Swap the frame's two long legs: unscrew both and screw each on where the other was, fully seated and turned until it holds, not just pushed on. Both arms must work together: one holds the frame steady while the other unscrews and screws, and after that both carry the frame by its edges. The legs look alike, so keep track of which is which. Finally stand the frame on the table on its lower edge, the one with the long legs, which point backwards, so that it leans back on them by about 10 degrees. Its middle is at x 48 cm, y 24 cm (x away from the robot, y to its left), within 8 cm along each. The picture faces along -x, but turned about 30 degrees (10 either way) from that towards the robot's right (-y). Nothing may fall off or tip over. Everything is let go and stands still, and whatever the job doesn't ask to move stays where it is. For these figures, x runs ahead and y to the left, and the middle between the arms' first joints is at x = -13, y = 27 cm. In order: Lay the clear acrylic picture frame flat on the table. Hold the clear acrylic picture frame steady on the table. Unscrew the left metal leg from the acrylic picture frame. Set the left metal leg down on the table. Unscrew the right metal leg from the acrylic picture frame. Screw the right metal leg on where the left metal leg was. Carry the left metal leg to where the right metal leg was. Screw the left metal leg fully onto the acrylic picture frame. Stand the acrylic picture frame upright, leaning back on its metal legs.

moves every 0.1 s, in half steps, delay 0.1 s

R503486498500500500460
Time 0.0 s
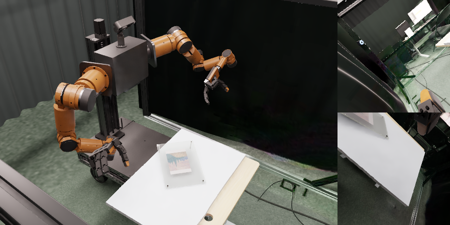C534 R433788539566561456555501583150e354782587 L601792745577537449445500417151e562774821

R505474497500500500460
R507470496500500500460
R508468497500500500460e495500511
R508470497499500498464e493500514
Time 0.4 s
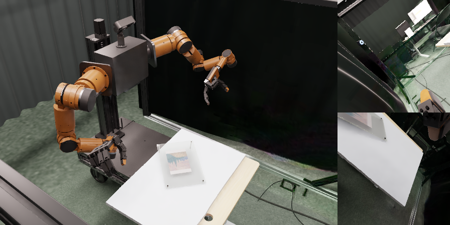C534 R434783538565561455555502583070e354782586 L601792745577537449445500417151e562774821

R504472495502500499464
R503484498
R500496500
hold
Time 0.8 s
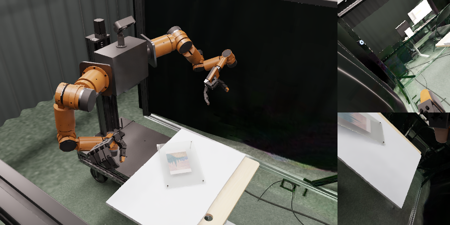C534 R435778537566561456555501583034e354782587 L601792745577537449445500417151e562774821

hold
R502500499e503500501
R505504497502500499500e506502498
R506506494505500497500e509502496
R509510492508500494500e511504495
R514514488510502493500e517504493
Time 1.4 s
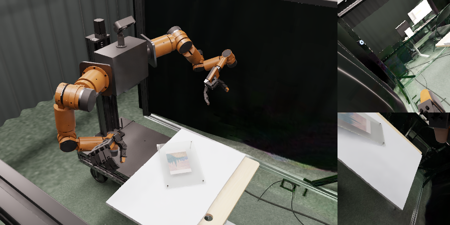C534 R435780536567561458555497583034e355782586 L601792745577537449445500417151e562774821

R516516484513502494500e519506489
R520518484514500493500e518504488
R523520484516500492500e523504487
R525522483519502489500e526506485
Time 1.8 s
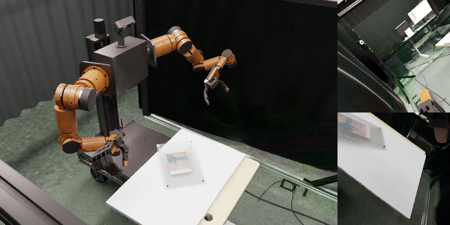C534 R439784533570562464556486582034e359783584 L601792745577537449445500417151e562774821

R529524483521502488500e530506484
R533528485523500487500e531504481
R537530487524500489500e533504480
R540530488525500488500e537502480
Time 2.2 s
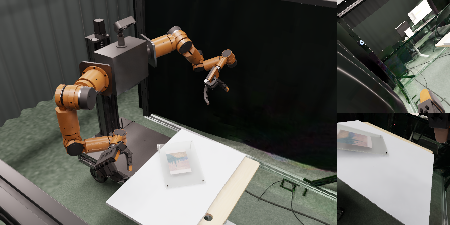C534 R446790529575561473554467577034e366784581 L601792745577537449445500417151e562774821

R542530491527500486500e537502480
R545530496528500488500e541500479
R549530501528500488500e543498478
R549530505528500488500e543498478
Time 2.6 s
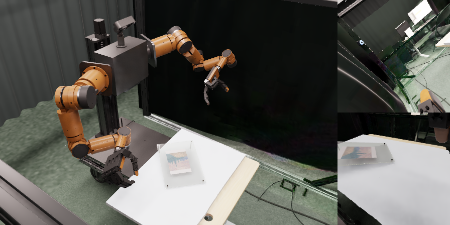C534 R455798528581558486550446567034e374785576 L601792745577537449445500417151e562774821

R552528509528500488500e545496477
R553526515529500490500e548494477
R554524519530498491500e548492477
R555522523530498491500e546488476
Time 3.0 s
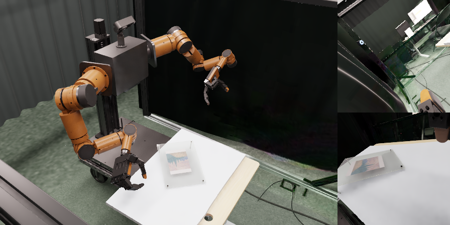C534 R466805531585553499545428552034e384783571 L601792745577537449445500417151e562774821

R552518530530498491500e546486476
R550516534530498494500e548484477
R549512537529498497500e548482477
R547508541529496497500e548480477
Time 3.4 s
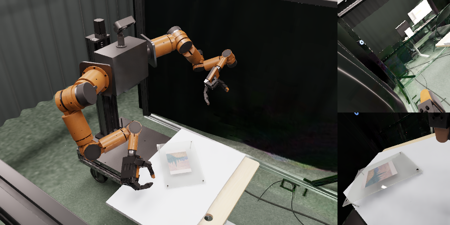C534 R477810538587547512541415533034e394780566 L601792745577537449445500417151e562774821

R542506544528496498500e543480478
R539502546526498499500e544478480
R534498550526496502500e544474480
R528496551524494503500e541474479
